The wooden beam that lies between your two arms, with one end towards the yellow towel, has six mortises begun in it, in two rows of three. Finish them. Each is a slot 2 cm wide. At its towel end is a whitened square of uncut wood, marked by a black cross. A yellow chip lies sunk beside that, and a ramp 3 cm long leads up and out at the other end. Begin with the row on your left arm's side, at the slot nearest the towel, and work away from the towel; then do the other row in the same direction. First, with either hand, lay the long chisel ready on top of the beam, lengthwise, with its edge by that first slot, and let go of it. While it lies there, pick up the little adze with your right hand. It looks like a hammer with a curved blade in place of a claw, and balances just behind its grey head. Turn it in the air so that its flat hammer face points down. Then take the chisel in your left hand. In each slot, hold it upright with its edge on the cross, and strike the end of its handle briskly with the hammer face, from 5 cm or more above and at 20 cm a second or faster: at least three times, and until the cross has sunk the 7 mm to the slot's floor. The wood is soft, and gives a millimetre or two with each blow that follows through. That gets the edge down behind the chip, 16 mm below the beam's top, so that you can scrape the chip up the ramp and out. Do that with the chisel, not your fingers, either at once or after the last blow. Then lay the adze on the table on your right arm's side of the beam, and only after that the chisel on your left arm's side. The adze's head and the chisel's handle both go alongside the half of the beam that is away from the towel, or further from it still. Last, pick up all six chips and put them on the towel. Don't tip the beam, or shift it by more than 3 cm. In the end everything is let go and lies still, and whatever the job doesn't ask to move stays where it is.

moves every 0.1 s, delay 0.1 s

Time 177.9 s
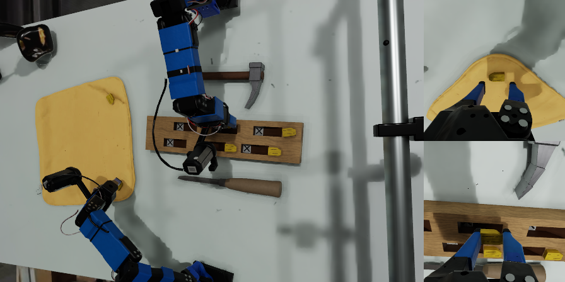C568 R440660260502598482400503503025 L367662223473592527568499573037

R464492508492515500490 L533495504499509499500
R464492507492516500490 L531493504500509499500
R464493506492516501490 L531494504499509499500
R463494506492516502490 L531493505500510499500
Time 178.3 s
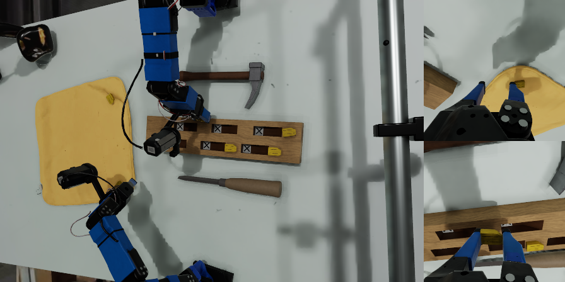C568 R426659263497596473403504524025 L381660225479594528578499562037

R463495506492516502490 L531493505500510499500
R463495506492516502490 L531494505500511499500
R462496504493516503490 L531495507500512499505
R462497503493515503490 L531496508500512499505
